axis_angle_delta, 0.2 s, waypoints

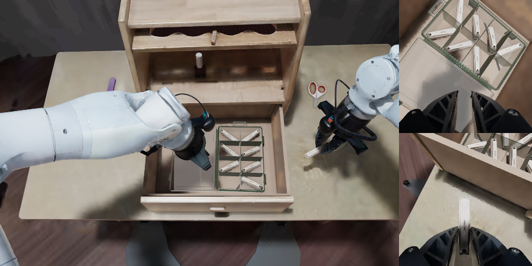R 425 -288 141, -26 21 -94, 88 46 -14, 13. L 398 25 129, 1 -30 -96, -80 -57 17, 18. Camera 150 -9 867, 39 5 -92, 2 -100 -5

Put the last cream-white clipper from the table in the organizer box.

right position: -1.1 2.8 3.4; rotation: -0.28 0.22 -0.93 10.7; gripper: 0.0
left position: 0.1 4.8 2.2; rotation: 0.65 -0.25 0.71 0.9; gripper: 1.7
